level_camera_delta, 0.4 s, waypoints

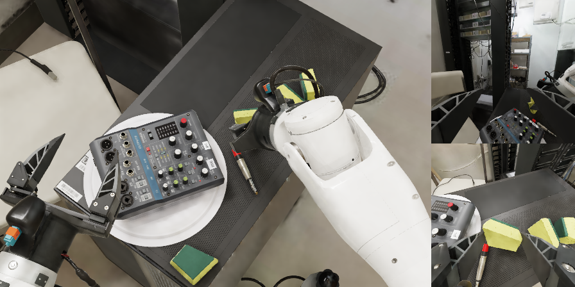R 66 842 441, -32 78 54, 86 -1 52, 56. L -173 652 295, 33 0 94, 94 -6 -33, 79. Camera 902, 0 90 43, 100 0 0

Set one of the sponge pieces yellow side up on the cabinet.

R490505510484475486461
